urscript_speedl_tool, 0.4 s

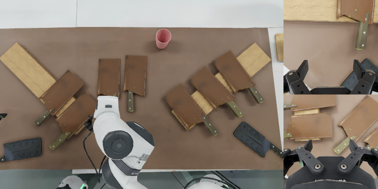R -189 670 15, -41 88 26, 71 13 69, 88. L -629 681 18, 6 100 5, 75 -1 -66, 87. Camera 860, 0 99 12, 100 0 0

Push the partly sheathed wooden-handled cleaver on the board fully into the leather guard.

halt
